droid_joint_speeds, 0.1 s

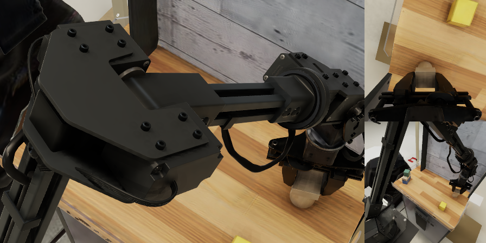R joints -23 29 10 0 50 -40, 332 -145 50, 1 -1 -100, -28 96 -1, 29. Camera 17 -176 640, 44 27 -86, 53 -85 0

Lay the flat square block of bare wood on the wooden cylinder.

[-0.01, 0.02, -0.03, 0.00, 0.05, -0.02, 0.15]
